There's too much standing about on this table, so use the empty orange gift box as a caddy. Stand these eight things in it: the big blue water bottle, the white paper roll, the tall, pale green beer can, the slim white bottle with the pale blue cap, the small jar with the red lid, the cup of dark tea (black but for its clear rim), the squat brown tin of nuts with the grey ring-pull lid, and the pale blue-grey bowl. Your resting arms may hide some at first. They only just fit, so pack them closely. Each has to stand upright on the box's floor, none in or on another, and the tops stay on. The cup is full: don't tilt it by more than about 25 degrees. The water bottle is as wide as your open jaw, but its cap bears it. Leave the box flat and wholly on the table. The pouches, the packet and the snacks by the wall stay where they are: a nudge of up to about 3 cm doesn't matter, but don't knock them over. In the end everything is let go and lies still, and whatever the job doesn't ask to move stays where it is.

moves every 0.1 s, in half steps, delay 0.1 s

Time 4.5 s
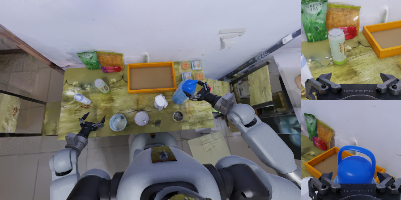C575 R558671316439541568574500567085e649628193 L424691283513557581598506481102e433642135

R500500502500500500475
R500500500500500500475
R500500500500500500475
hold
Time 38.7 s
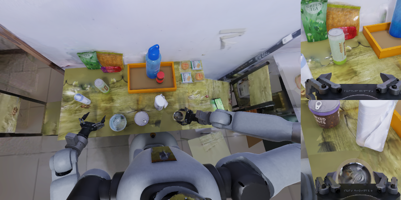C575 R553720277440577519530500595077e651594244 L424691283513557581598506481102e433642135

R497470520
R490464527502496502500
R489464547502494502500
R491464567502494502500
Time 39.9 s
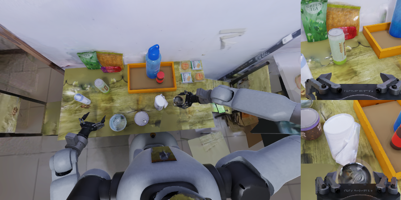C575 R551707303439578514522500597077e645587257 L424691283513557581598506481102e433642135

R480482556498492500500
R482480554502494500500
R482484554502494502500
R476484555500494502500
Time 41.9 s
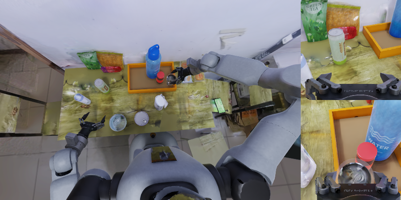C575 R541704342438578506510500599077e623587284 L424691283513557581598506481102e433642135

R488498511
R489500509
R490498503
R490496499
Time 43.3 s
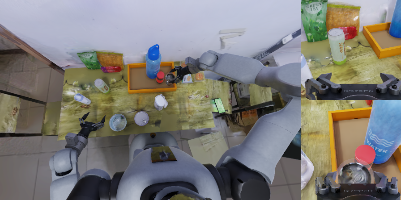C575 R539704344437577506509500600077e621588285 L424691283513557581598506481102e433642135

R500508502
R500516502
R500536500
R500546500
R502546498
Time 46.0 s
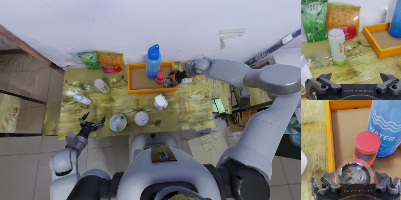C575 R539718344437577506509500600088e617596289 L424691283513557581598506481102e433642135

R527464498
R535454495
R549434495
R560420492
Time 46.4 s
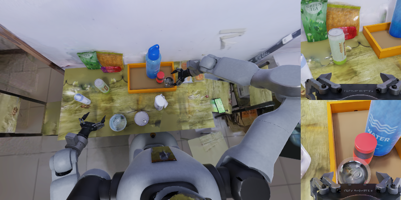C575 R544711343437577506508500600090e621592286 L424691283513557581598506481102e433642135

R541446498
R514480498
R501502492
R503502494
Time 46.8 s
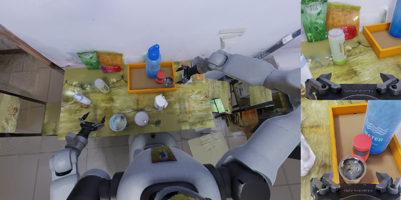C575 R550702343437577506509499600090e626587281 L424691283513557581598506481102e433642135

R503500496
R503500496
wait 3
R489490474500514498494
R477480450500530498494
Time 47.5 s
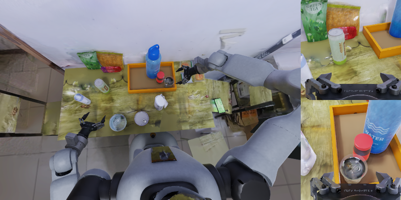C575 R551702343438578508511499599089e627587280 L424691283513557581598506481102e433642135

R473480450498520502495
R471480447497518504500
R475474450500528500500
R471476445500522502500
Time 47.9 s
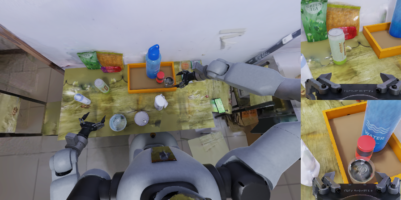C575 R546699334441578519530499596084e634584272 L424691283513557581598506481102e433642135

R468476443500522502500
R470474443500530500500
R467476445500522502500
R465478445500522502500
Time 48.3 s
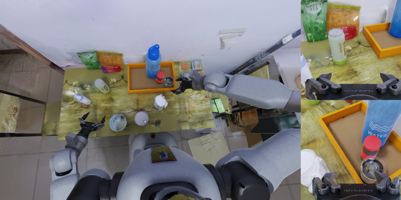C575 R541695323446579530547499588084e640584264 L424691283513557581598506481102e433642135

R470480443500530500500
R468484443498520502500
R468490441498520502500
R470492441500530500500
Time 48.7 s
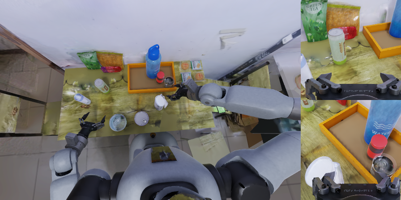C575 R536692314453579539563499578084e641586262 L424691283513557581598506481102e433642135

R466494441498520502500e482500530
R464498440498520502500e470502544
R473500450500526500500
R466502439498520500500
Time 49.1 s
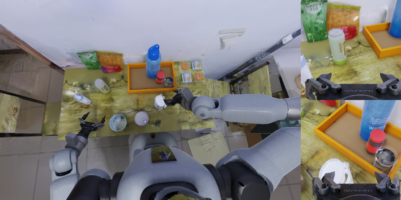C575 R530691305461578549577499563084e638587268 L424691283513557581598506481102e433642135

R477502462498510500500
R480504471498508500500
R485504476500512500500
R482504469500510502500
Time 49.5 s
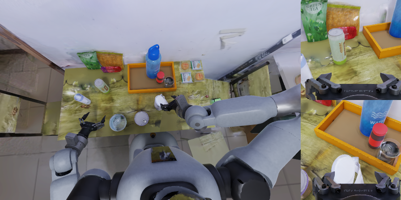C575 R526691298467579552584499555084e631590276 L424691283513557581598506481102e433642135

R485504476498508502500
R489504480498506500500
R490502486500506500500
R490502484
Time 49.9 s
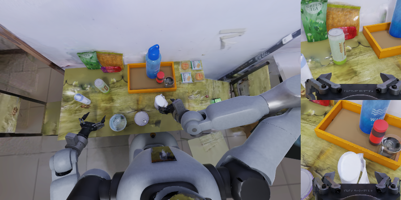C575 R524691294470579554587499550084e626592282 L424691283513557581598506481102e433642135

R490502484498504500500
R492502485498506500500
R491502489
R495502491
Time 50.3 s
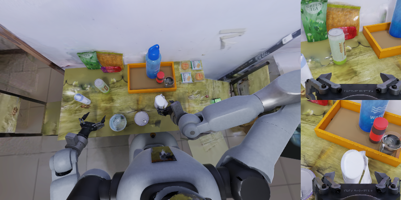C575 R522692292472579554588499547084e622594285 L424691283513557581598506481102e433642135

R498500498
R498500498
hold
R490526513500502500500
R484546526
R488544527
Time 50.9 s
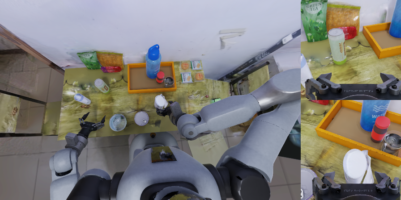C575 R521694293472579554589500546084e620596287 L424691283513557581598506481102e433642135

R493536523
R491534519e473500518
R493532519e471494518
R498524518
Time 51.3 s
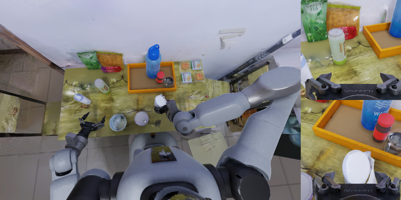C575 R518701297472579554589500546084e616599290 L424691283513557581598506481102e433642135

R498518516
R496516512
R497516510e478490511
R497514510e478486513
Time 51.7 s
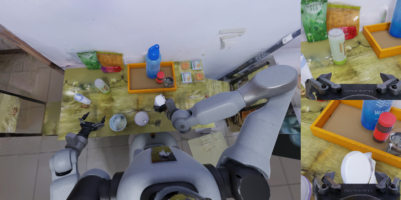C575 R518705299472579554589500546084e613599292 L424691283513557581598506481102e433642135

R500510512
R498510512
R499510510
R499508504500502500465
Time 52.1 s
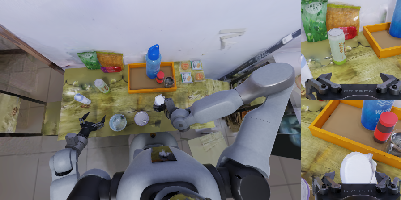C575 R517707300472579555589499546084e610597293 L424691283513557581598506481102e433642135

R500504502500502500465e489492505
R502502500500500500474e489490505
R502500502502500500491
R502500502502500500493
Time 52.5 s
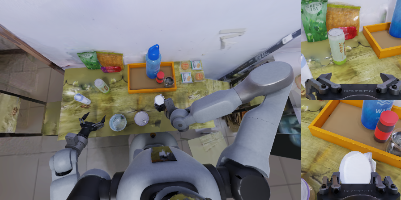C575 R517707301472579555589500545057e609597294 L424691283513557581598506481102e433642135

R502502500500500500493
R500502500500500500493
hold
R500500500500500500504
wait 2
R503482505500496500506
R507466509500494500500
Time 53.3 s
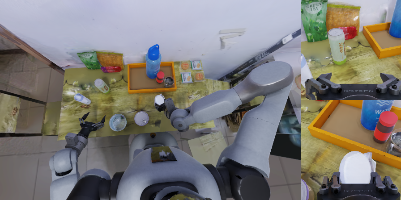C575 R517707301472579555589500546056e610595293 L424691283513557581598506481102e433642135

R522438533502484500500
R531420551502474502500
R546410577504470501500
R550414588504466501500
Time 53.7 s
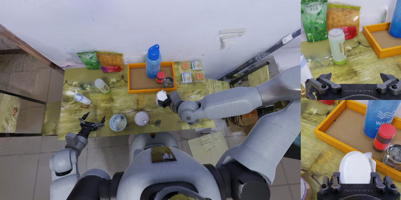C575 R521696306464580548580501560056e621584283 L424691283513557581598506481102e433642135

R550430592504474501500
R545448583504480501500
R536456572504478501500
R528468556504488501500
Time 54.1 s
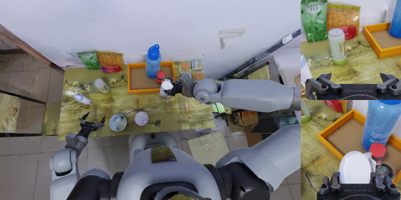C575 R530684319453579539565501576056e633574269 L424691283513557581598506481102e433642135

R528472558502488498500
R524474558500480500500
R533468579504480499500
R526478560504486499500e481472507
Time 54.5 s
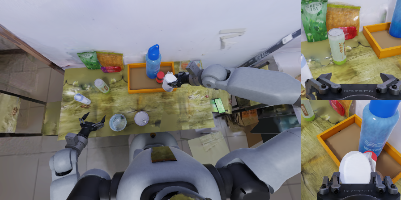C575 R535679329448579533554501584056e634572266 L424691283513557581598506481102e433642135

R524482560502486498500e473474516
R523484566500480498500
R529482585504478501500
R520490561502486500500
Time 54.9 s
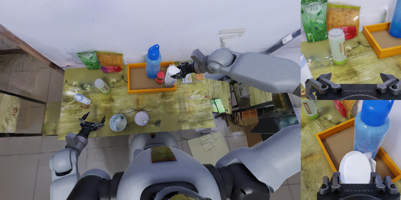C575 R539675340444579525542501591056e629568270 L424691283513557581598506481102e433642135

R518500561502486498500
R511504566502478500500
R515506581502476500500
R509516578502478498500
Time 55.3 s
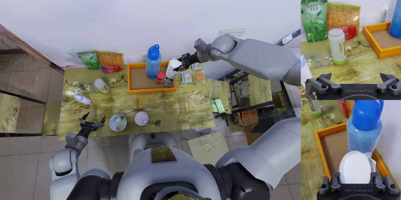C575 R543676352440579516528501596056e622570278 L424691283513557581598506481102e433642135

R500526573502478498500
R490538555502478500500
R490542543502482500500
R492528525500490500500
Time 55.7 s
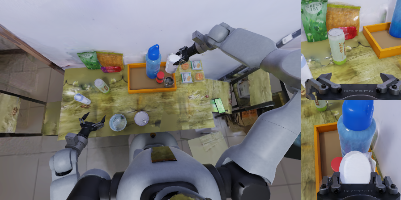C575 R543681363439579507512500599056e611577288 L424691283513557581598506481102e433642135

R490522515502492500500
R486522510502490500500
R487526504500490500500
R489520507500494500500
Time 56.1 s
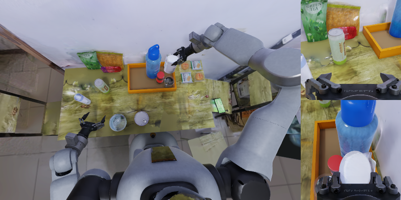C575 R541687366438579503505500600056e606582293 L424691283513557581598506481102e433642135

R493512505
R492508503502496500500
R492508501
R492510501500496500500
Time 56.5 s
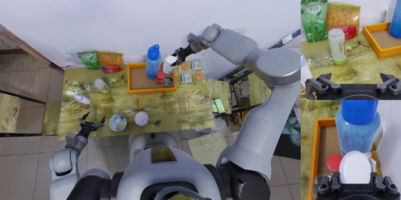C575 R540690366439579501502500600056e604584295 L424691283513557581598506481102e433642135

R492510501
R492510501500496500500
R494506501
R496502501
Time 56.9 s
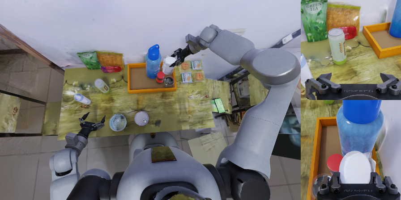C575 R539692366439579500500500600056e602586296 L424691283513557581598506481102e433642135

R498498502
hold
hold
hold
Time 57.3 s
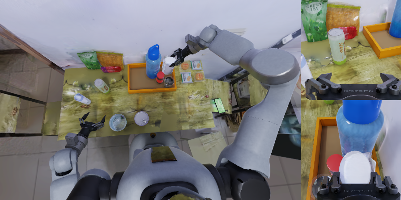C575 R538692366439579499499500600056e602586296 L424691283513557581598506481102e433642135

hold
R492508499
R484516496
R486534496
R492544497
R498544498
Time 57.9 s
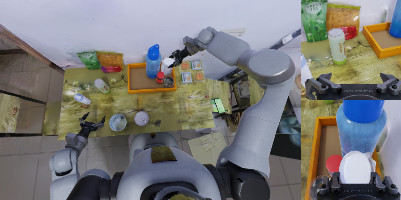C575 R536696366438579499499500600056e601588297 L424691283513557581598506481102e433642135

R502524502
R502520502
R502520502
R500524500
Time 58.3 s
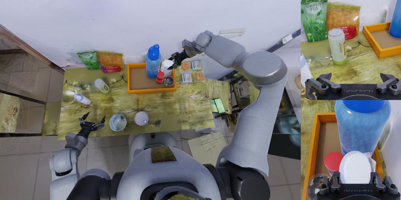C575 R536701366438579499499500600056e600592298 L424691283513557581598506481102e433642135

R502518502
R502516502
R502514502
R502514500
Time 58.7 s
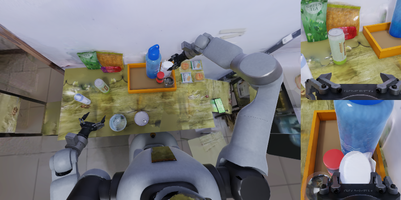C575 R536704366438579499499500600056e599594298 L424691283513557581598506481102e433642135

R502514500
R502512502
R502506502
hold
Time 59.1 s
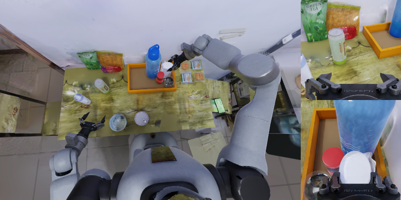C575 R536707366438579499499500600056e599596299 L424691283513557581598506481102e433642135

hold
hold
R502500500502500500514
R502500500502500500514
R510490497500500500511
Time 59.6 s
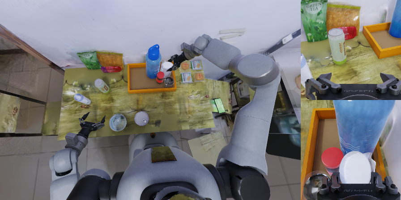C575 R536707366438579500499500600062e599595298 L424691283513557581598506481102e433642135

R516480500
R528462502
R535452499
R548432501
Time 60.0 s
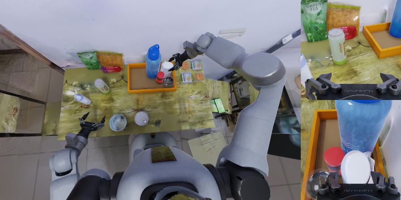C575 R540702366438579499499500600069e601592297 L424691283513557581598506481102e433642135

R557420500
R564410503
R564410501
R540444502
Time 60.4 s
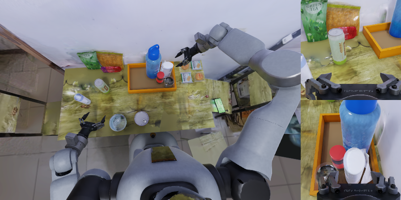C575 R551686366438579499499500600069e608584293 L424691283513557581598506481102e433642135

R514480500
R501502496
R501502496
hold
